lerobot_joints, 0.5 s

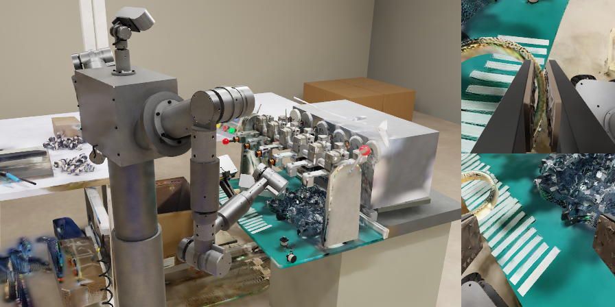R joints 91 -112 -94 -105 29 57 -29, 411 -87 142, 55 55 -63, 67 -74 -7, 78. L joints 75 105 -67 -95 -48 63 48, 369 49 100, 7 -77 -64, -99 -10 1, 6. Camera -563 -1214 843, 55 76 -34, 81 -59 0
{"right_j1.pos": 91.4, "right_j2.pos": -111.7, "right_j3.pos": -93.9, "right_j4.pos": -105.1, "right_j5.pos": 28.6, "right_j6.pos": 57.0, "right_j7.pos": -29.3, "right_grip.pos": 100, "left_j1.pos": 74.9, "left_j2.pos": 105.0, "left_j3.pos": -66.7, "left_j4.pos": -95.1, "left_j5.pos": -47.8, "left_j6.pos": 63.2, "left_j7.pos": 47.8, "left_grip.pos": 8}

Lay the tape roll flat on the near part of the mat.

{"right_j1.pos": 110.6, "right_j2.pos": -111.6, "right_j3.pos": -98.5, "right_j4.pos": -88.8, "right_j5.pos": 30.1, "right_j6.pos": 58.0, "right_j7.pos": -32.1, "right_grip.pos": 100, "left_j1.pos": 74.9, "left_j2.pos": 105.0, "left_j3.pos": -66.7, "left_j4.pos": -95.1, "left_j5.pos": -47.8, "left_j6.pos": 63.2, "left_j7.pos": 47.8, "left_grip.pos": 0}
